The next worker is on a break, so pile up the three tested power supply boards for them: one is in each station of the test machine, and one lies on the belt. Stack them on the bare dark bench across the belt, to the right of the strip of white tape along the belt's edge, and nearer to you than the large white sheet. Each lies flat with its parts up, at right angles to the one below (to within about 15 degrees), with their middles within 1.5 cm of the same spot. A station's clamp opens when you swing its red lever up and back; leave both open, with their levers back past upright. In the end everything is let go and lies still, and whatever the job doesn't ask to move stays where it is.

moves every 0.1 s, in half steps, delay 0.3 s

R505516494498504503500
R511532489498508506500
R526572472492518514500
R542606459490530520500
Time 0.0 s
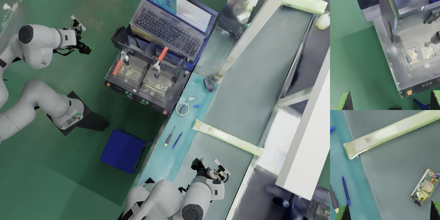C580 R555762228534587536571501430087e440722132 L402767384534588533572499431087e309721266

R557634448486538525500
R567650443484542528500
R572658439483542529500
R572658439480542530500
R572658439480542530500
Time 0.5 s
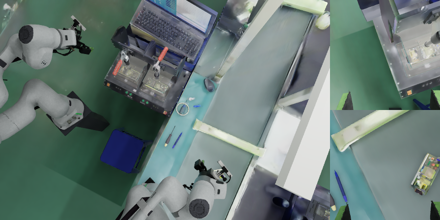C580 R558774224529591529564504423087e440718136 L402767384534588533572499431087e309721266

R572658439480544530500
R572658439480542530500
R575656439480542530500
R571656446481536525500
R566658453483532522500
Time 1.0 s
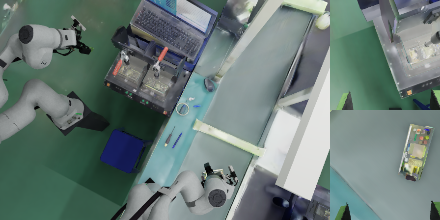C580 R568807213514598513539506408087e459701155 L402767384534588533572499431087e309721266

R552644469486524515500
R537628481491516508500
R526592492496510505500
R518562499499508502500
R513528503
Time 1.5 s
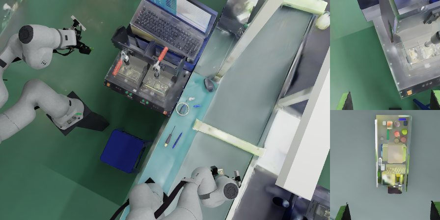C580 R577835204501600501521501402087e489694173 L402767384534588533572499431087e309721266

R511506506
R510496507
R508492509504504498500
R507494508
R505494506
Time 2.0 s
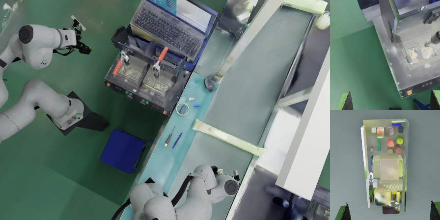C580 R578846203499600498519498402087e503697180 L402767384534588533572499431087e309721266

R502496504
R499498504
hold
hold
hold
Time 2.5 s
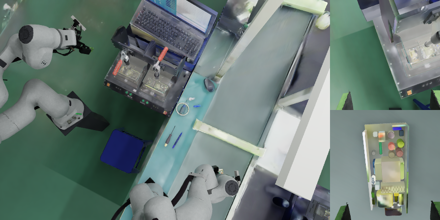C580 R579846203500600499517499401087e503697180 L402767384534588533572499431087e309721266

hold
hold
hold
hold
R500504500
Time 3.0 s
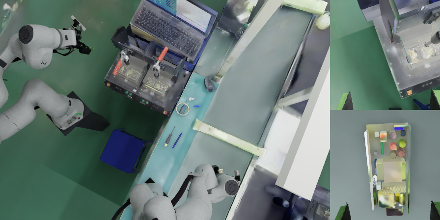C580 R579846204500600500517500401087e503697181 L402767384534588533572499431087e309721266

R501508498
R506522499
R510536500
R512552501
R513564500
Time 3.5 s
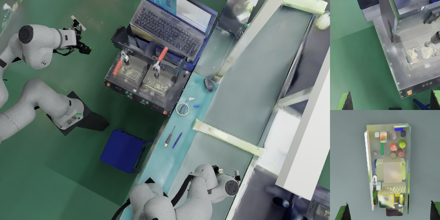C580 R580846204500600500517500401087e503697181 L402767384534588533572499431087e309721266

R514568501
R516568502
R515564504
R512560507
R508556506
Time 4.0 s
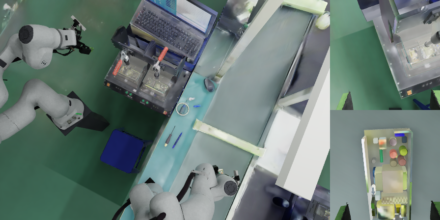C580 R581852204501600501517501401087e508699184 L402767384534588533572499431087e309721266

R504552505
R500544503
R499536502
R500526503
R503520502
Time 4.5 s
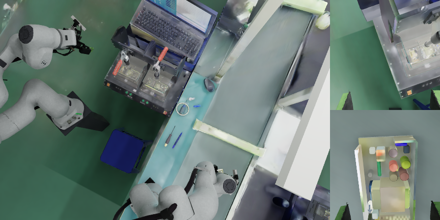C580 R581860204501600500517500401087e516702189 L402767384534588533572499431087e309721266

R503516502
R503514502
R503514502
R503514502
R504514501
R503512500
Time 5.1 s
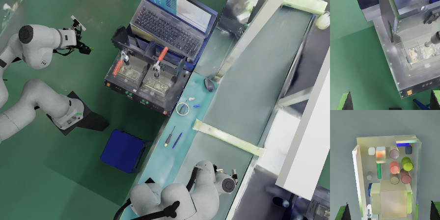C580 R581862204501600500517500401087e518703190 L402767384534588533572499431087e309721266

R503508500
hold
hold
R499496502
R497496500
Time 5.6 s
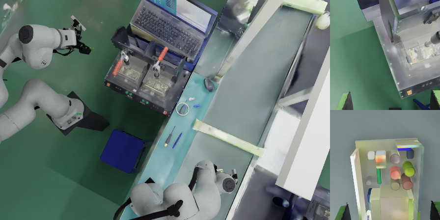C580 R581864204500600500517500401087e520704191 L402767384534588533572499431087e309721266

R497496500
R497496500
R497496500
R497496500
R497496500
R497496500
R497496500
R497496500
R497496500
R497496500
R497496500
R497496500
R497496500
R496498499
R496498499
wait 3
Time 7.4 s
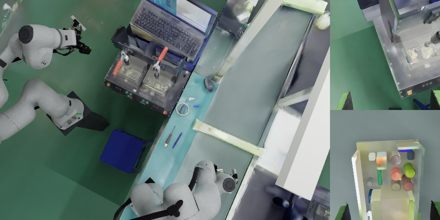C580 R582864204500600500517500401087e520704191 L402767384534588533572499431087e309721266

hold
hold
R500502500500500500460 L500500500500500500460
R500502500500500500460 L500500500500500500460
R500502500500500500460 L500500500500500500460
R502502501500500500460 L500500500500500500460
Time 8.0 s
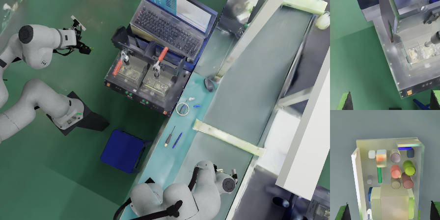C580 R581863204500600500517500401087e520704190 L402767384534588533572499431087e309721266

R502502501500500500460 L500500500500500500460
R504502501500500500460 L500500500500500500460
R504502501500500500460 L500500500500500500463
L500500500500500500479
L500500500500500500493
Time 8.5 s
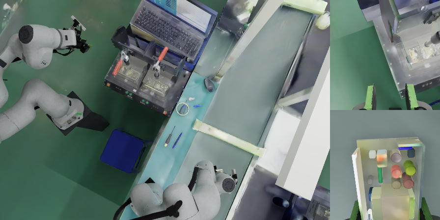C580 R581863204500600500517500401061e520704190 L402767384534588533572499431029e309721266

hold
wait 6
R502490501
R500478500
R500444500 L499504502501506496500
R498410496 L496508502503514492500
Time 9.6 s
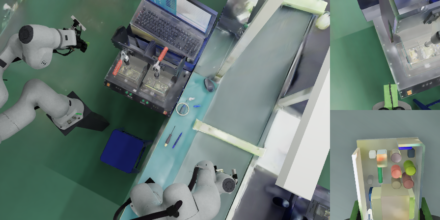C580 R581863204500600500517500401061e519704190 L402767384534588533572499431000e309721266

R520384480500506500490 L494516505506534482500
R542368464500514500490 L492524504508550473500
R577388438500524500490 L490530500510562464500
R608418419497532500490 L492530491510568457500
R628450402494538501490 L495528486512572454500
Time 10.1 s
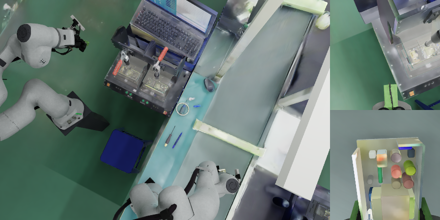C580 R585855204500600501517501401061e515701188 L400769386538587531566498425000e306722268

R640474396493540502490 L497524485514574453500
R647492396495542504490 L502522484514572453500
R651504401495544506490 L508522483512572454500
R655512402495544506490 L514524478510572454500
R657514404495544506490 L519524479508572453500
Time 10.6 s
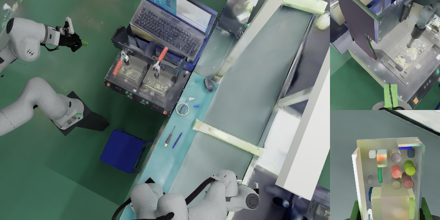C580 R605840191502600502499502400061e514700182 L396777388567573512528491404000e291729279

R658518402496544505490 L531526473505570451500
R657520401496544505490 L543530470500568450500
R646536405496540505490 L570536455495564448500
R635552409496538505490 L591540444488562443500
R594582433496528505490 L612542432481558443500
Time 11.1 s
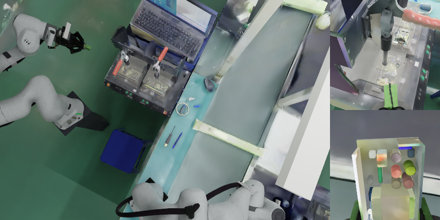C580 R632840175502600502475502403061e531711185 L399786385584551482483493402000e278739299

R560606455496520505490 L624540426477554442500
R527602475498514506490 L617530433476546446500
R514586485499510504490 L603520445478540450500
R510558487499508502490 L577504466480528460500
R509536484500508500490 L550492480486518469500
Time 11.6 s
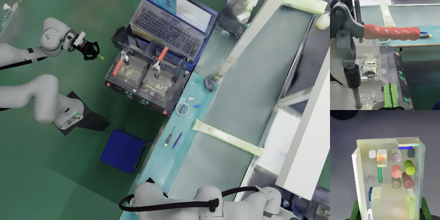C580 R650849164502600501460501408061e547725184 L414798375583526450450495414000e273751330

R508520483498508499490 L523482493491510478500e515544539
R508512483498508499490 L506478499495504484500e506516512
R506506482500508500490 L496478502497502490500
R506508482500508500490 L494480501498500493500
R505508484500508500490 L496482499498500493500
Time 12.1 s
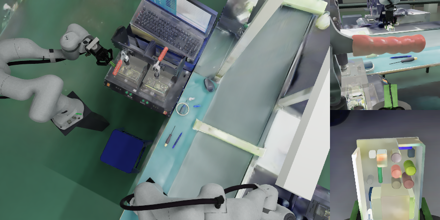C580 R651862164499600500460500408061e553734185 L429804367575504434434498425000e279767355

R503506482500508500490 L497482498498500493500
R503506482500508500490 L497486498
R503506482500508500490 L497490498
R502506484500508500490 L497494500
R500506487 L498496499
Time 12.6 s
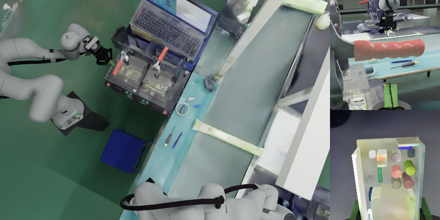C580 R652862164500600500460500408061e553734184 L429803368575501433434500425000e279768355

R499508492
R498508496
R497506498
R497506498
R497506498
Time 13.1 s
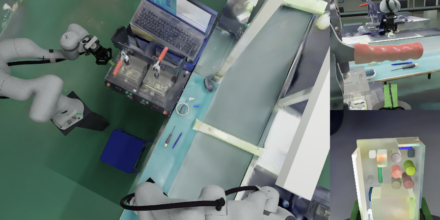C580 R652862163500600501456501410061e553734183 L429801368575499434434500425000e279768354

R497506498
R497506498
R497506498497498500525
R497506498497498500525
R497506498497498500525
R497504498497498500516
R500496500
R503488502
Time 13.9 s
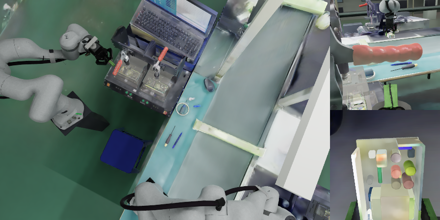C580 R652863162500600501456501410075e554734183 L429801367575499433433500425000e279768354

R502486504
R500488503
R496490502
R495492504
R493494502
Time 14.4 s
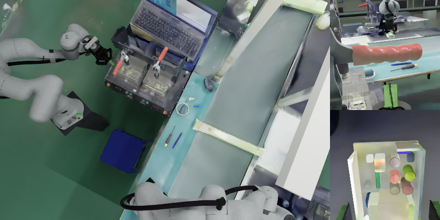C580 R653864162500600500457500410085e554735183 L429801367575499433433500425000e279768354

R493494502
R493482502 L506502495
R490472503 L515502487
R490438503 L534500468
R489410501 L552500455
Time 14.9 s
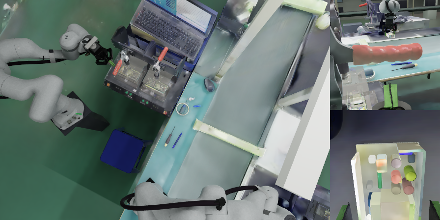C580 R653863162501600500457500410085e554734183 L429801367575499433433500425000e279768355

R482384507502498501500 L561492441e525494537
R476368512500494500500 L563484435e526492538
R456376542502476497500 L541466440
R437388573503460492500 L516452449504502501500
R416420607507440488500 L498440463506498502500
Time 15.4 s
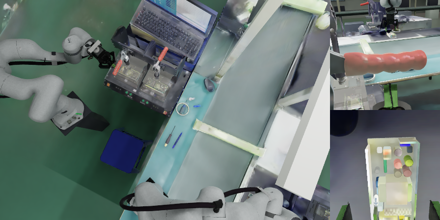C580 R654850163501600500457501410085e549728182 L435801361576499434434499424000e280767356

R403446627509428484500 L487428470505496504500
R397464638509420482500 L487418477502496504500
R395472637509418479500 L489410481500496503500
R398472633507418478500 L494406491500496500500
R402470631508418476500 L502402501500496500500
